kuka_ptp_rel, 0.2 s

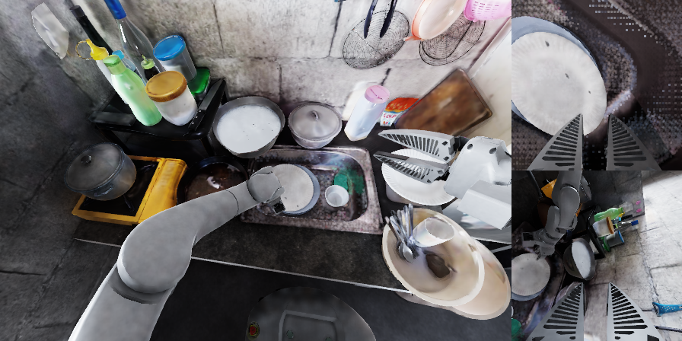R joints -25 -59 -13 -128 -3 -7 49, 588 -41 398, 61 71 -36, 42 10 90, 39. L joints -34 32 124 -70 18 2 -40, 673 233 -45, 40 9 -91, -55 82 -16, 42. Base. Camera 290 163 764, 50 13 -86, 13 -99 -8

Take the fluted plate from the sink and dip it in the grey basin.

R: GRIP(40.7)
L: PTP_REL {A1 0.77, A2 -0.80, A3 -0.10, A4 1.82, A5 -0.03, A6 -0.65, A7 0.52}
L: GRIP(43.4)
